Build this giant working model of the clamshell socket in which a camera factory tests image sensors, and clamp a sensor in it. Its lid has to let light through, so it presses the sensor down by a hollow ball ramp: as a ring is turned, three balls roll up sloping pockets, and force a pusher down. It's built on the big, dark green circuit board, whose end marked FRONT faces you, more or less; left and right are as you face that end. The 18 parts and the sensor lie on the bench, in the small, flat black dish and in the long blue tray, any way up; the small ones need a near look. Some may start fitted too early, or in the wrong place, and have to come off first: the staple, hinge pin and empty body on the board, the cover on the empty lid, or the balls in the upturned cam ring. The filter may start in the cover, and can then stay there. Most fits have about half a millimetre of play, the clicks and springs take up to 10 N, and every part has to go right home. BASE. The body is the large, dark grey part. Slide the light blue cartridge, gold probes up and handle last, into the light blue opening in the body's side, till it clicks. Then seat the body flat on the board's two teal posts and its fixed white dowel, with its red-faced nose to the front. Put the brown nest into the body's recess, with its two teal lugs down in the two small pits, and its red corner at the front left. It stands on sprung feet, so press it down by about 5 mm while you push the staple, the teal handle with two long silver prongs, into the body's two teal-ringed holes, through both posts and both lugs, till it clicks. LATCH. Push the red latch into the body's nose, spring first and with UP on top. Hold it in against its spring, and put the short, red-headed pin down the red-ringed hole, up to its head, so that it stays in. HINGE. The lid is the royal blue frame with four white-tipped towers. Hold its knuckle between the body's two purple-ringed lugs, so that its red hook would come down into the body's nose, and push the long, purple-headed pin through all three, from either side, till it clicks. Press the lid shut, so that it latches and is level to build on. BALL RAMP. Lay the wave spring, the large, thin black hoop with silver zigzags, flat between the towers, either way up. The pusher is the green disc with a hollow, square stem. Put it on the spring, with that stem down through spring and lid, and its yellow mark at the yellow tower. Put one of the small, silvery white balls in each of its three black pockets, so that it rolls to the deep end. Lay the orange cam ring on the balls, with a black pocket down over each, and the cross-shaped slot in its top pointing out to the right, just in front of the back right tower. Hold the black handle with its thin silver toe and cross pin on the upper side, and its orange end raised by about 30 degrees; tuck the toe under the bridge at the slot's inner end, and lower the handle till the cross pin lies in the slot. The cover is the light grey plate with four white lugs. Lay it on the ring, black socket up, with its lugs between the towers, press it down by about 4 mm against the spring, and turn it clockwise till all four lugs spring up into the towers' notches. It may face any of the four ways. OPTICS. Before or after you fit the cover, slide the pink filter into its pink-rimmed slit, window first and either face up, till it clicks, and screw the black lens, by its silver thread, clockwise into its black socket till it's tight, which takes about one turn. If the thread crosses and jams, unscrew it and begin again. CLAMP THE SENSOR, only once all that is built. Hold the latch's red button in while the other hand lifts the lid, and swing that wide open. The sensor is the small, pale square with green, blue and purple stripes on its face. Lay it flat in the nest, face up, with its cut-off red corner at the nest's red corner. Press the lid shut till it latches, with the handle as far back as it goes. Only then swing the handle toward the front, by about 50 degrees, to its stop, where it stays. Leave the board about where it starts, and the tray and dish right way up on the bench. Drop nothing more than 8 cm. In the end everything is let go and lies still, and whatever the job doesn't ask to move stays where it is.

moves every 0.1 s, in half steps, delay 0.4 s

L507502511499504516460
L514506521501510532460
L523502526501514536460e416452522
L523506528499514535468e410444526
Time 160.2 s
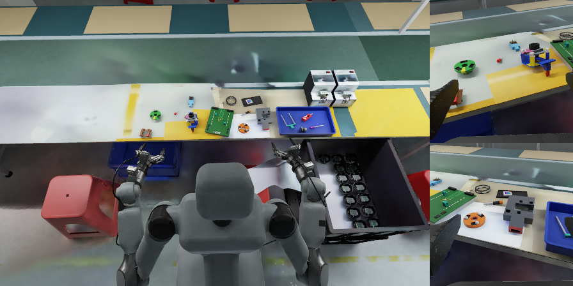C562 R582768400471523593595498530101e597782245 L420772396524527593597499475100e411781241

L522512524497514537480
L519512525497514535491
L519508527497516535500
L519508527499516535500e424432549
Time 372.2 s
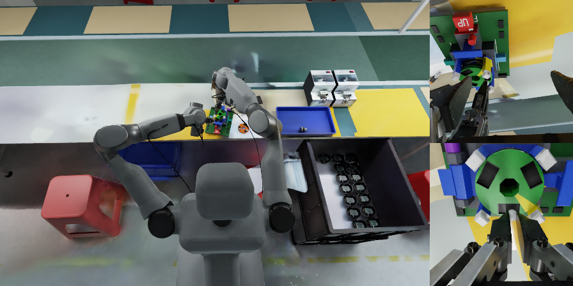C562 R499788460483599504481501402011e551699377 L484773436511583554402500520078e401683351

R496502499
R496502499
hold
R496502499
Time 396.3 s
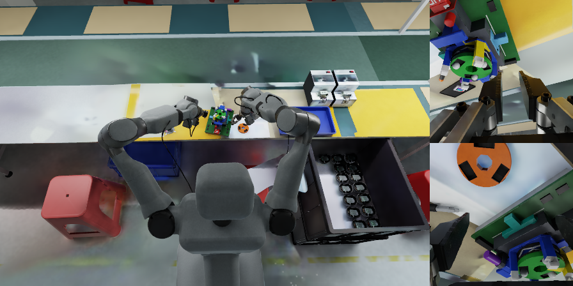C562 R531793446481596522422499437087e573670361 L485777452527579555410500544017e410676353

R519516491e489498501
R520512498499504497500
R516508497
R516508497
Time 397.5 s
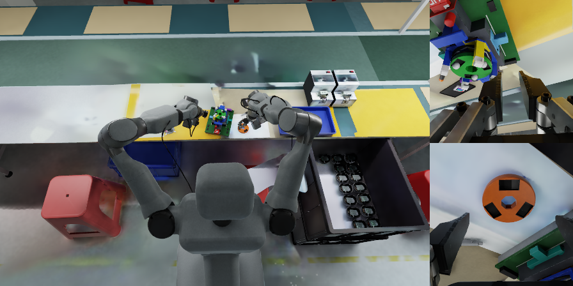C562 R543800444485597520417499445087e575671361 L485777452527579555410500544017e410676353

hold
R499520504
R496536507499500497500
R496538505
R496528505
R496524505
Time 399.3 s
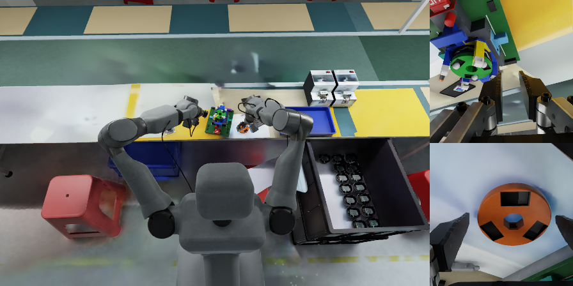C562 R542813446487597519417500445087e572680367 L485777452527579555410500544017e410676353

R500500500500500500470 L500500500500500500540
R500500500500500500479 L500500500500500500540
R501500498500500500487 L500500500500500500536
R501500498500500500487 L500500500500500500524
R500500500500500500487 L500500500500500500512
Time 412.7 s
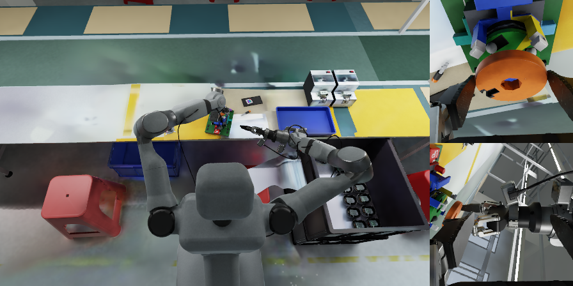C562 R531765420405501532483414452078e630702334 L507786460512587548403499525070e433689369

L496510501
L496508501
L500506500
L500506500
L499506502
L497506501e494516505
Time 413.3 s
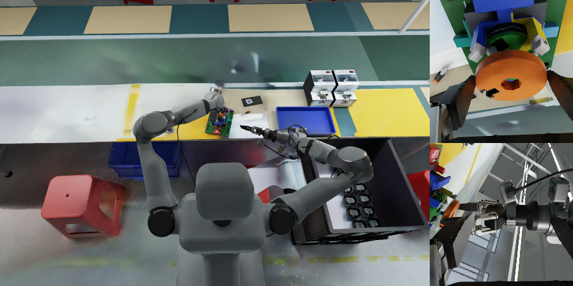C562 R531765420405501532483414452078e630702334 L507787460514587547403502526070e432690370

L498510499e494518505
L501514498
L501510498
L501510498
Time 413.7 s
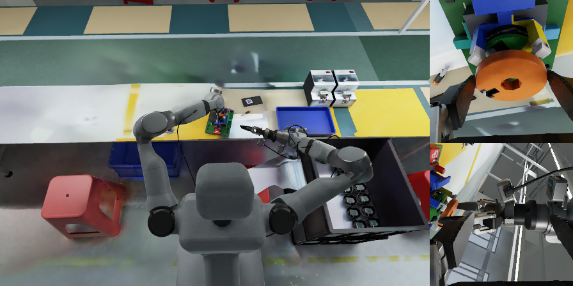C562 R531765420405501532483414452078e630702334 L507788460514587547403502526070e432690370

L500514500
L501512498
L501506498
hold
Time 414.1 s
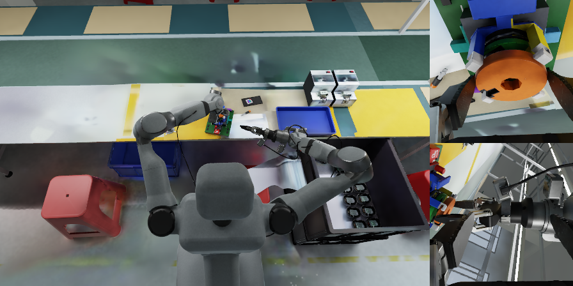C562 R531765420405501532483414452078e630702334 L506790460514587547403502526070e431693371

hold
hold
R500500500500500500460 L500502500499500502514
R500500500500500500460 L500500500499500502508
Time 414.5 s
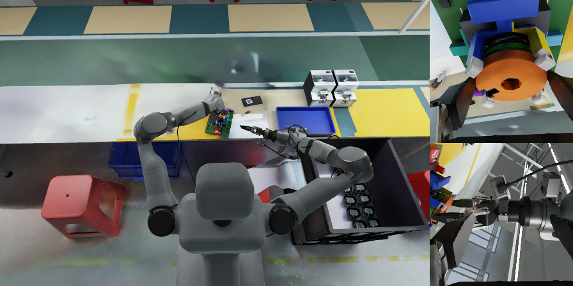C562 R531765420405501532483414452078e630702334 L507792460514587547403502526070e431693371

R500500500500500500463 L500500500500500500505
R500500500500500500482
R500500500500500500492
hold
hold
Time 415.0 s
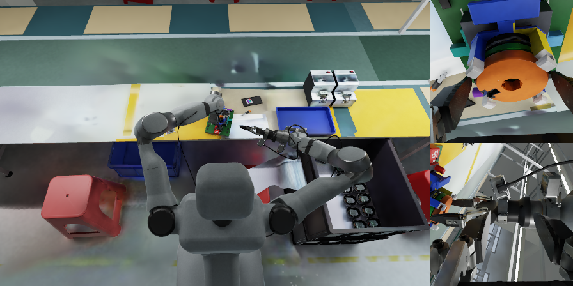C562 R531765420405501532483414452042e630702334 L507792460514587547403501526078e432693371

hold
hold
R503508509509500490500 L496474486
R506514521519502481500 L492448472
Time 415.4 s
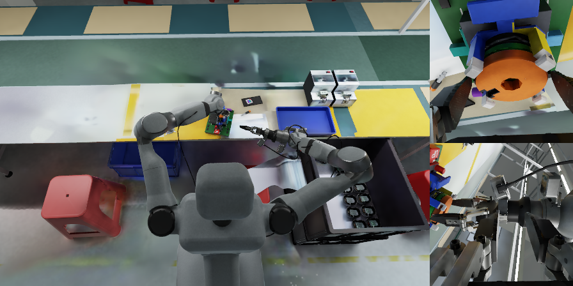C562 R531765420405501532483414452030e630702334 L507792460514587547403501526078e431692370

R507510525518502483500 L494436473
R507510525521500479500 L500462485
R509518532525500472500 L502488494
R508514534524500470500
R509516532524500470500
R507514532524498470500
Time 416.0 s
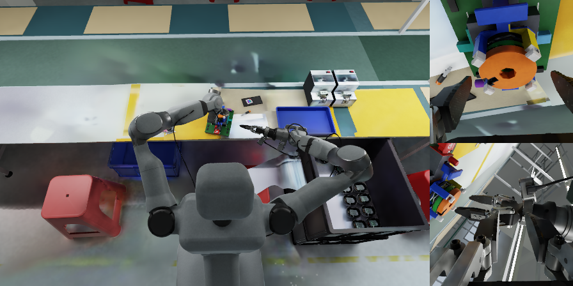C562 R532767423406508533473423443030e629700334 L505784456514587547403501525078e428688368

R507516530520498469500
R507512532520496469500
R507512530519494466500
R509514530517494466500
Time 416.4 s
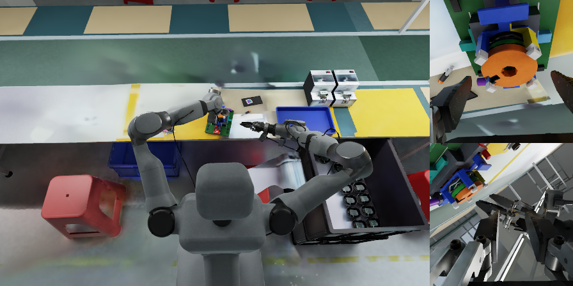C562 R534772429409523535458442430030e627696336 L505783455514587547403501526078e428688368

R507512530517494466500
R508514528515494465500
R506512527515492467500
R509512526513490464500
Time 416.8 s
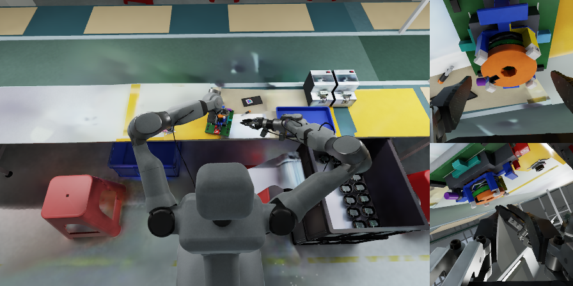C562 R535776435416540536449464422030e622689339 L505783455514587547403501526078e428688368

R509514526511490464500
R506510527509488465500
R509514526507488464500
R509512530509488465500
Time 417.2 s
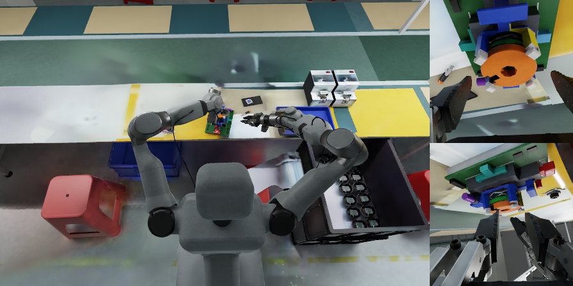C562 R537779440426557537447486416030e615681343 L505783455514587547403501526078e428688368

R508512528507488464500
R508512528505486464500
R508510528505484464500 Le495510503
R510514528504484466500 Le495510503
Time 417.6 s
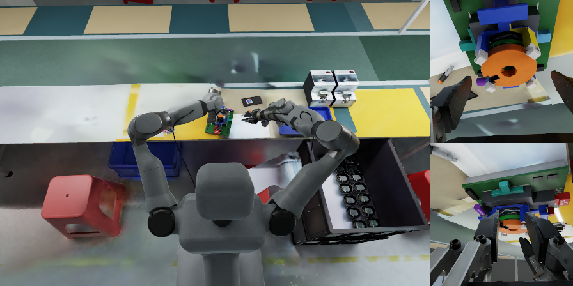C562 R538783445440572535454505411030e604674348 L505783455514587547403501526078e428688368

R509516526503484465500 L503504499
R509518526500482466500
R508516528500480466500
R511516531500480466500
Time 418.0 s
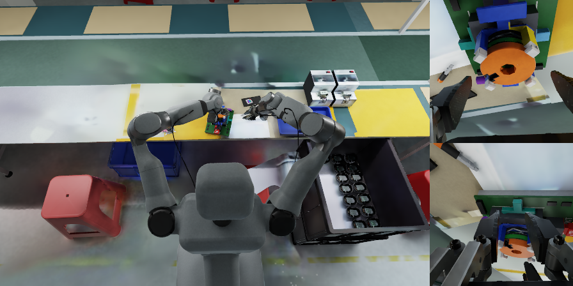C562 R539785450458585532468519407030e590670354 L505783455514587547403501526078e427688368

R509516530499480468500e457524531
R509516532499478470500e467534532
R501518530496478474500
R498516533496476474500
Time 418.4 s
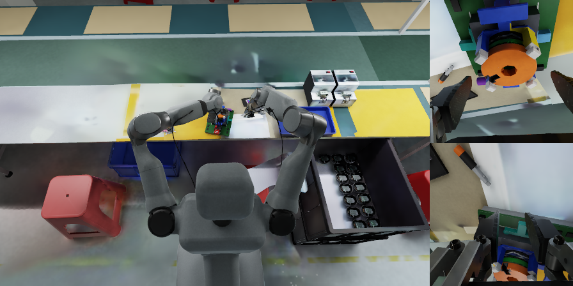C562 R541789455476593527487525404030e576670360 L505783455514587547403501526078e427689368

R506516533496474472500
R510518535494474473500e473554531
R508520534491474474500e481564534
R498520533493476481500
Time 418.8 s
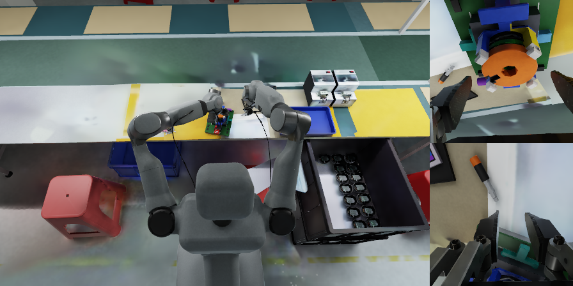C562 R543793460494597522509523403030e567675366 L505783455514587547403501526078e427689368

R497514530495478484500
R503512524493482487500
R505506516498492493500e509532511
R504504514500494494500e516528509
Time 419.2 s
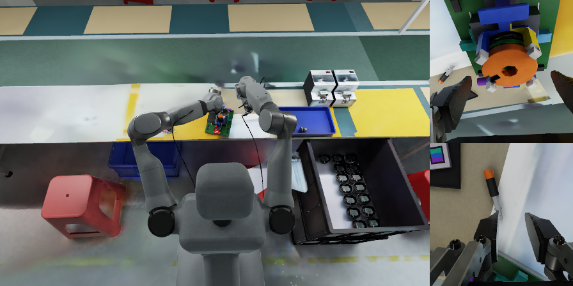C562 R545797466510598517532513406030e559685372 L505783455514587547403501526078e427689368

R493508510496490499500
R495510511495488496500
R500510513496490492500
R502508513496490492500
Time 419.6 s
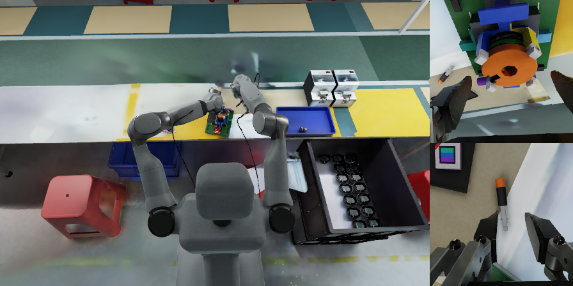C562 R547799470518597516543506410030e555694375 L505783455514587547403501526078e427689368

R503508509497492495500e500532508
R504502508e509518505
R492502500
R496500501
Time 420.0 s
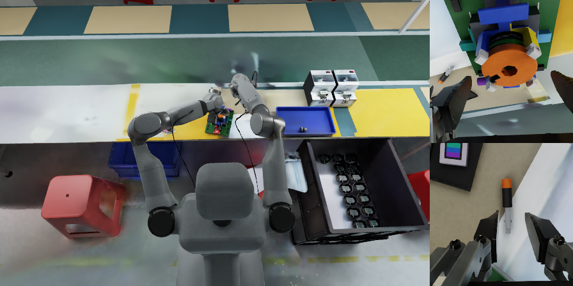C562 R546801472521597513552501414030e553700377 L505783455514587547403501526078e427689368

hold
hold
hold
hold
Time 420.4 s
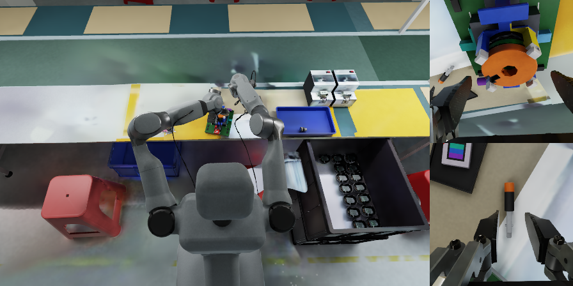C562 R547801473522596514553500415030e553703378 L505783455514587547403501526078e427689368

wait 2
R506520502
R509536505
R508538502
R508528502
R507520504
R507520504e507528504
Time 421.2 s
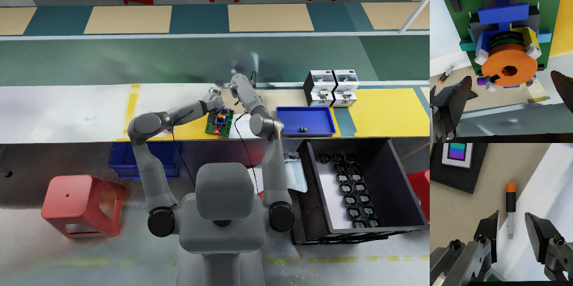C562 R547803474522597514553500415030e553704378 L505783455514587547403501526078e427689368

R505518504e507528504
R497516501
R501514503
R503514503
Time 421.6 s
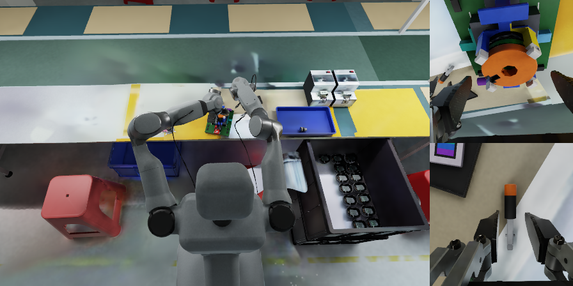C562 R548809474522596514553500415030e553708379 L505783455514587547403501526078e427689368

R501512503
R499506502
hold
hold
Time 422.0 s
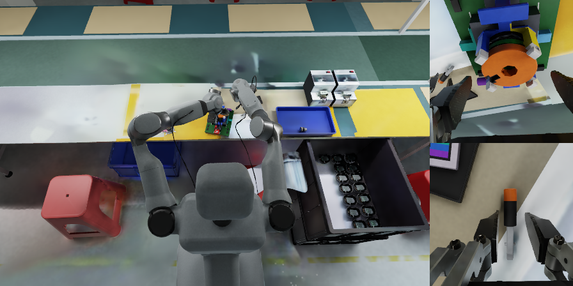C562 R549812475522597514553500415030e554712379 L505783455514587547403501526078e427689368

hold
R500502500498500499470
R500502500498500499470
R500502500500500500483
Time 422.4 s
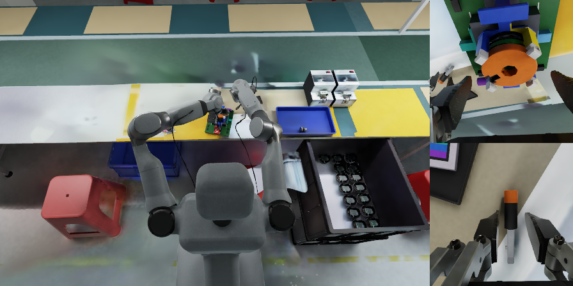C562 R549813475522597514552500415030e554713379 L505783455514587547403501526078e427689368

R500500500500500500489
R501500498500500500489
R501500498500500500489
hold
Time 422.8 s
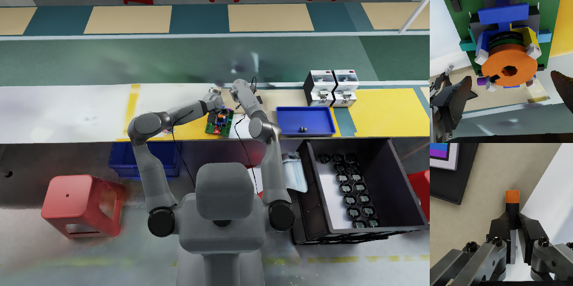C562 R549813475522597513553500415012e554714379 L505783455514587547403501526078e427689368

hold
hold
hold
R500480494500502500490 L471494491
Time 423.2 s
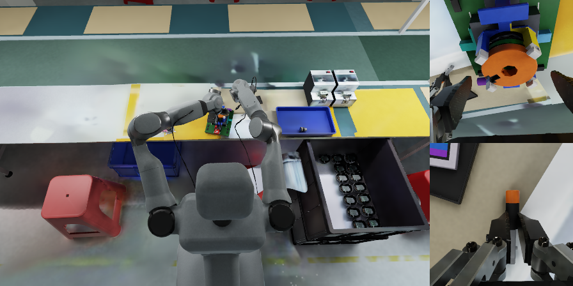C562 R549813475522597514553500415012e554713379 L505783455514587547403501526078e426689367

R497458489500504500490 L445488481
R495442490 L430482476
R495458494502502501490 L456488480
R489486469501510503490 L457490478
R484504445499516502490 L448488473e461470465
R479506433499514502490e539460489 L432484475e455464457
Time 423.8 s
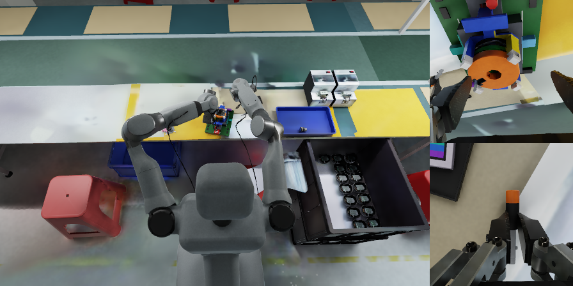C562 R549809473523597513551499414012e555709379 L498782453514587547403501525078e421687365

R481504454499510502490e534480492 L451486483
R478504451499510504490 L480494492
R476504442501516503490 L500500494
R476506430499516502490 L501500496
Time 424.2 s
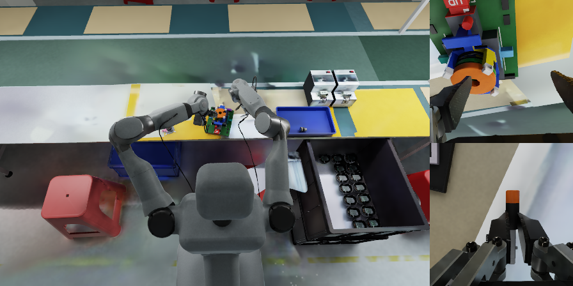C562 R548806466523597511543500410012e559700377 L487779449514587547403502526078e412684359

R484502457499508502490 Le512480495
R486500464499508502490e525496495 Le514478496
R489500463502512501490e527498494
R482504459499510502490
